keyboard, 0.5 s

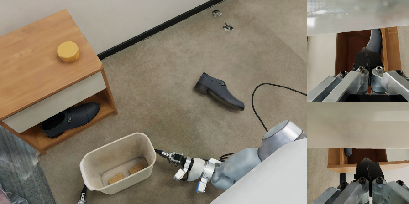R 12 1056 306, -93 -7 37, 6 -100 -4, 0. L -271 1067 165, 11 -9 99, -4 99 9, 0. Camera 1202, 0 89 45, 100 0 0

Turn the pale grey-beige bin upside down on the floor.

R> a1 f14 s7 i2 q1 L> d9 f7 s1
